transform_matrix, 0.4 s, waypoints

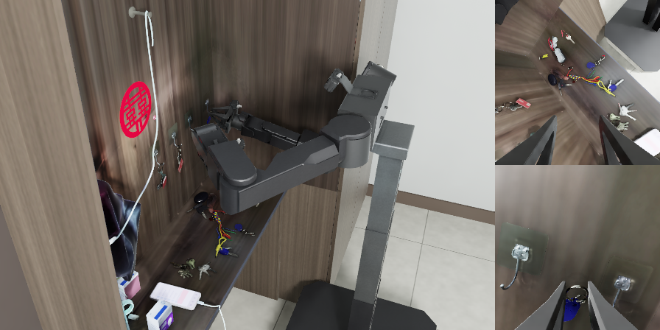R 608 -181 353, 97 7 21, 1 -96 28, 22. L 397 203 388, 2 -56 -83, -66 62 -43, 44. Camera -212 1463 1355, 31 -76 -56, -93 -38 0
right matrix: -0.223 0.012 0.975 0.608 0.272 -0.959 0.074 -0.181 0.936 0.282 0.210 0.353; gripper: 0.022
left matrix: -0.751 -0.660 0.017 0.397 -0.553 0.616 -0.561 0.203 0.360 -0.431 -0.828 0.388; gripper: 0.044

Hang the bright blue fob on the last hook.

right matrix: -0.021 0.007 1.000 0.598 0.262 -0.965 0.012 -0.249 0.965 0.262 0.018 0.332; gripper: 0.000
left gripper: 0.046
